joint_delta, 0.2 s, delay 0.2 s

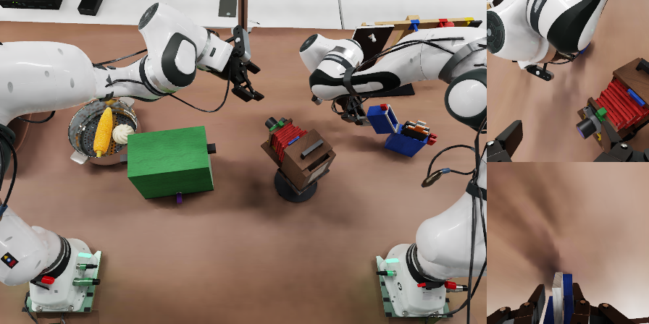R joints -5 40 37 -102 -45 90 -16, 494 -417 93, -25 -62 -74, 93 -38 0, 36. L joints -38 9 -12 -113 -50 151 74, 439 -49 341, 7 -70 -71, -99 -10 0, 89. Camera -151 -7 1105, 42 0 -91, 2 -100 1

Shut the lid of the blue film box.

R494497498488497509502499 L500500500500500500500501
